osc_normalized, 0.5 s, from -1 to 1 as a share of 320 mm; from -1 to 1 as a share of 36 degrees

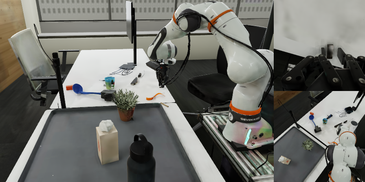R 204 -649 8, 0 -1 -100, 31 -95 1, 34. Camera 550 759 593, -11 -91 -40, -99 12 0

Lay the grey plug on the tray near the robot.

[0.000, 0.000, 0.000, 0.002, -0.003, -0.001, 0.99]
